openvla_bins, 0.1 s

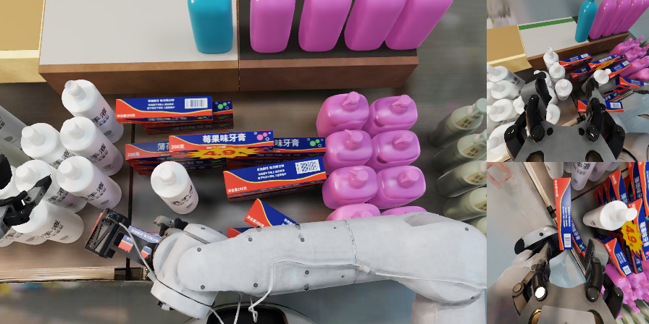R -149 146 809, -37 4 93, 43 -88 21, 66. L -354 19 750, 37 -69 62, 93 33 -19, 67. Camera 1127, 0 -26 -97

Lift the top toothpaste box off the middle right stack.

127 130 132 126 129 128 139 128 129 127 128 130 129 140
